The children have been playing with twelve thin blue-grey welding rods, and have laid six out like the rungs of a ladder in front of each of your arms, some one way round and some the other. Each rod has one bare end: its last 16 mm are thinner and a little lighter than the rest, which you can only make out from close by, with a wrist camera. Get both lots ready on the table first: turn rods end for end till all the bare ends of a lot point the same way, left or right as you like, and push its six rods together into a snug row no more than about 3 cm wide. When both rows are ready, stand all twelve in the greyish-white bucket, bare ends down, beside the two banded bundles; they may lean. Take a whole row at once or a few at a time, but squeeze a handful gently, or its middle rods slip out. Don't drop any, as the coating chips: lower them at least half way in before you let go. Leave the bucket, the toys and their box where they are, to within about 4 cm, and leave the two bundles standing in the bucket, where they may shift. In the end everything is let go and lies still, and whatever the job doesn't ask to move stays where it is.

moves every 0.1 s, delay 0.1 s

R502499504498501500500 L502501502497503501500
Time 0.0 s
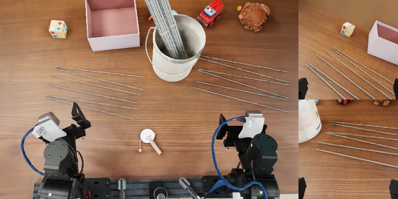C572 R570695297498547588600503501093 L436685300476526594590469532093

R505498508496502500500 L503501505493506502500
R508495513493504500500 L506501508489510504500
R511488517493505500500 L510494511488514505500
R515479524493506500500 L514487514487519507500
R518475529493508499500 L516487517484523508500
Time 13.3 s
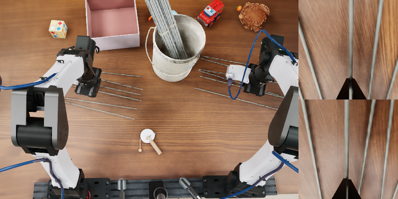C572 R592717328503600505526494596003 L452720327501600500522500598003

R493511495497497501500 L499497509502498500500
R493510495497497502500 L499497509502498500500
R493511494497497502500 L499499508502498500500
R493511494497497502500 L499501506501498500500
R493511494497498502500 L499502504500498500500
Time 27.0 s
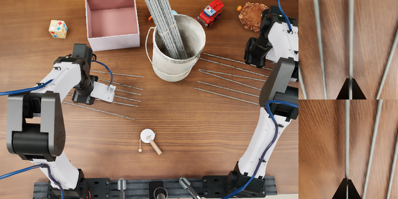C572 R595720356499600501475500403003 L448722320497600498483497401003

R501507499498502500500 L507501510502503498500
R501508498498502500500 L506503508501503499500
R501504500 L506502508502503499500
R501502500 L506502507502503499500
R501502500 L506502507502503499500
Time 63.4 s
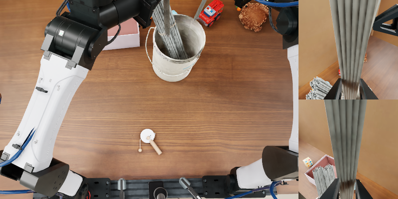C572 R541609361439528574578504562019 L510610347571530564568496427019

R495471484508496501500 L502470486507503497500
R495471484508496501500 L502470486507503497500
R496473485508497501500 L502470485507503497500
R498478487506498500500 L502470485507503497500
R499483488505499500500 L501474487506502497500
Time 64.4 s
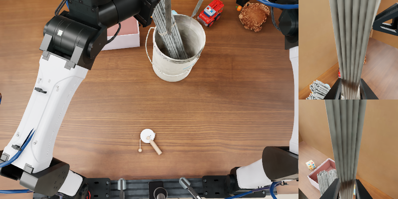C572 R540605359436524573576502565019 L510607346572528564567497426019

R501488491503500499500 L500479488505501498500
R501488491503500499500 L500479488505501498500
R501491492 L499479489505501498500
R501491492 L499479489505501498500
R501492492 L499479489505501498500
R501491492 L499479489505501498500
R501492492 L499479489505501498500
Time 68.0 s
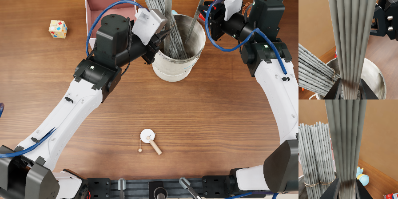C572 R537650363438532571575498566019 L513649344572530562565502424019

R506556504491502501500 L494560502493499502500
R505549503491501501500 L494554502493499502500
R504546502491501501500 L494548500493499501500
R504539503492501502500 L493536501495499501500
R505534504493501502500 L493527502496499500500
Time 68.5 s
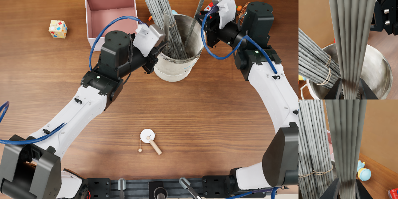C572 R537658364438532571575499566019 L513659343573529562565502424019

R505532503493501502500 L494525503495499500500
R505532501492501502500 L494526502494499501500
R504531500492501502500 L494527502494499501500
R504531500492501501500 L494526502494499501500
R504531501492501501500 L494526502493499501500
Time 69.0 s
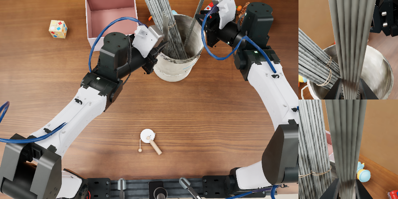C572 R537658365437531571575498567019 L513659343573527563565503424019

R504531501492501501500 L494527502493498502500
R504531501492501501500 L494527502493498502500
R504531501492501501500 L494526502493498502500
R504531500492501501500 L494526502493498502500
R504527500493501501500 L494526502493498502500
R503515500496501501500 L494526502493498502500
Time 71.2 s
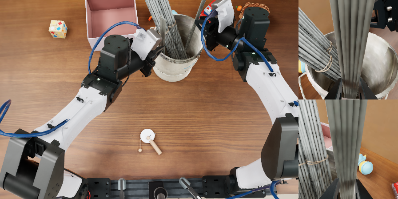C572 R538665365438535570575503566019 L511666344572532562566499425018

R500502500
hold
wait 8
R500500500500500500517 L500500500500500500518
R500500500500500500517 L500500501500500500518
R500501500499500500510 L500501500499500500509
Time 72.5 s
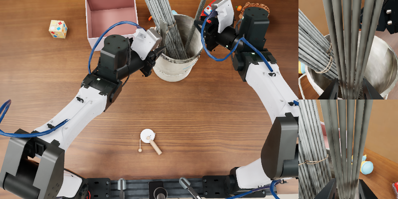C572 R538666365437535570575503566030 L512666344572531562565500424031

hold
hold
hold
hold
hold
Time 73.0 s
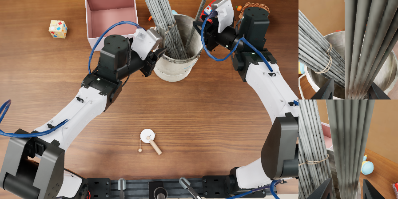C572 R538665365437535569575504566035 L512666344572531562565499424035

R506499496 L493499498
R512497492 L487497495
R522492483 L475493488
R529487474 L466488481
R536477465504498499500 L458482475503501500500
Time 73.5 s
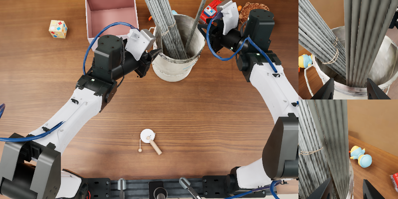C572 R543668363438538569577508564035 L506666342571533562567497426035

R538470461507497499500 L454481472504502500500
R535471461508496498500 L457483471504504501500
R530475463507495498500 L462486473504505501500
R520481471507495498500 L474489477504506501500
R514483477507495498500 L482492481503506501500
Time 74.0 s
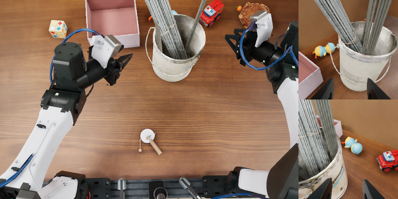C572 R561662350440538570578509562035 L485659334569532565569496428035

R504487484506495498500 L493496486503505501500
R499489489506495498500 L499498491503504501500
R495490492505496498500 L503500493502504501500
R496491493504497498500 L502501495502503502500
R497491494504498498500 L501501496502502502500
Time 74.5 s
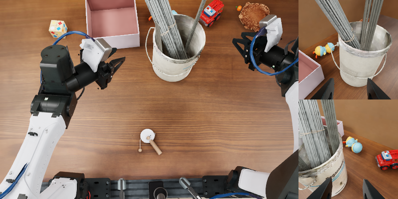C572 R564660347438537569576508564035 L482658331571531563567496426035

R497490495505498498500 L501501496
R497490495505498498500 L500501496
R497491495504499498500 L500501496
R498491495504499498500 L500501496
R498491495504499498500 L501501496
R498491495504499498500 L501501496
R498491495504499498500 L501501497
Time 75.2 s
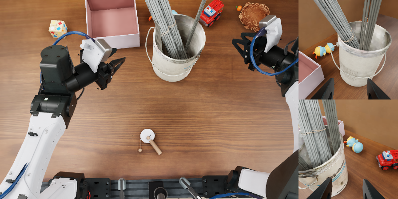C572 R564660346437536569576508564035 L482658331572531563566497425035

R498491495504499498500 L501501497
R498493496504499498500 L501502497
R498497497 L501502497
L501501497
L501501497
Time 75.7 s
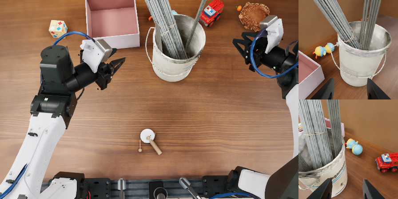C572 R564658345438535570576505565035 L482658331572531563566498425035

L501501497
L501501497
L501501497
L501501498
hold
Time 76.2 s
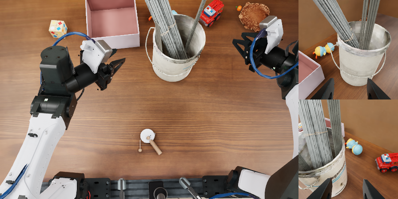C572 R564658345438535570576505565035 L482658330572531562566498425035

hold
hold
hold
hold
hold
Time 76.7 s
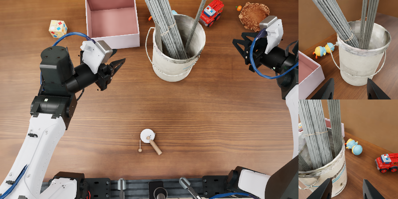C572 R564658345438535570576504565035 L482658330572531562566499425035

hold
hold
hold
hold
hold
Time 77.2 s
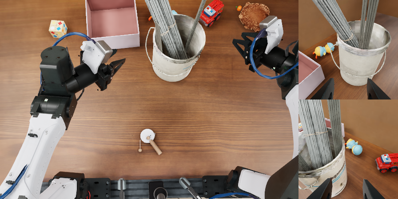C572 R564658345438535570576504565035 L482658330572531562566499425035

done
